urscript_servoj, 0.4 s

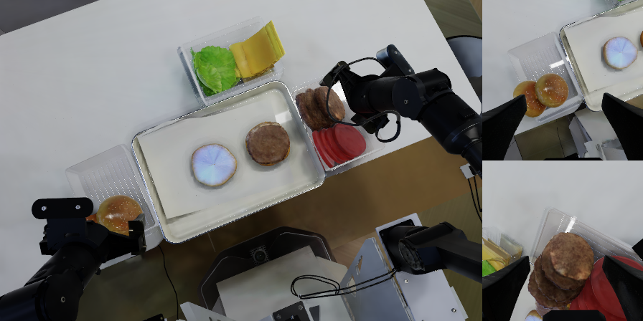R joints 0 84 -52 12 41 55, 328 -252 76, 37 12 -92, -81 -45 -38, 99. L joints -1 60 -54 -12 64 19, 236 239 167, 39 -13 -91, -31 -95 0, 99. Camera 162 27 756, 17 -6 -98, -34 -94 0
servoj([0.0072, 1.4682, -0.9127, 0.2090, 0.7073, 0.9651]) # right
rq_move(1) # right
servoj([-0.0193, 1.0548, -0.9345, -0.2066, 1.1148, 0.3254]) # left
rq_move(1) # left

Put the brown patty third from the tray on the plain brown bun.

servoj([0.0444, 1.4944, -0.8992, 0.1462, 0.6562, 1.0086]) # right
rq_move(0) # right
rq_move(0) # left
